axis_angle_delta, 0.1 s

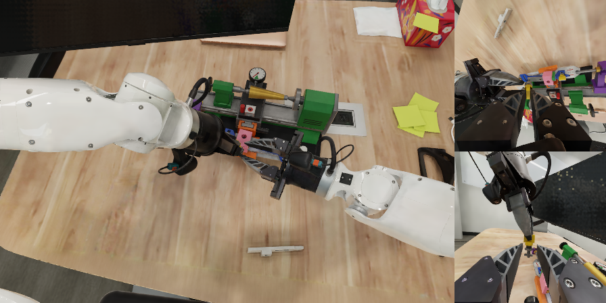R 398 -19 213, 29 95 -9, 94 -26 21, 25. L 403 12 235, 32 -51 -80, 52 80 -30, 6. Camera 81 -15 802, 47 6 -88, 13 -99 0

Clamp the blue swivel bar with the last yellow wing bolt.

right position: -0.3 -1.3 0.1; rotation: -0.64 -0.50 -0.59 0.2; gripper: 2.5
left gripper: 0.0
